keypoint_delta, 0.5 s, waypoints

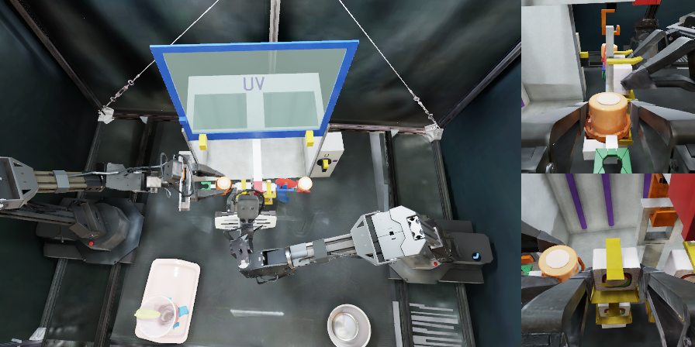R -39 802 289, -6 31 95, 100 8 4, 37. L -103 806 312, 99 16 3, 3 4 -100, 37. Camera 1000, 1 92 39, 100 -1 0

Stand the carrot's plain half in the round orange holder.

R500500500537503501463497499 L501508501500505486499505513
